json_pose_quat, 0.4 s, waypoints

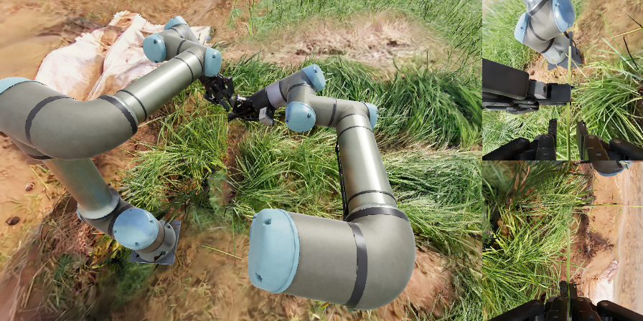R 386 13 477, 3 78 -63, 1 63 78, 3. L 432 21 473, -50 -60 -62, 0 72 -69, 23. Camera -152 -41 1142, 48 1 -88, 6 -100 1
{"right": {"position": [0.386, 0.013, 0.477], "rotation": [0.013, 0.012, 0.903, 0.429], "gripper": 0.003}, "left": {"position": [0.432, 0.021, 0.473], "rotation": [0.241, -0.097, -0.895, 0.361], "gripper": 0.023}}

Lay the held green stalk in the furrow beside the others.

{"right": {"rotation": [0.013, 0.011, 0.903, 0.430], "gripper": 0.000}, "left": {"position": [0.432, 0.022, 0.473], "rotation": [0.241, -0.097, -0.895, 0.362], "gripper": 0.000}}
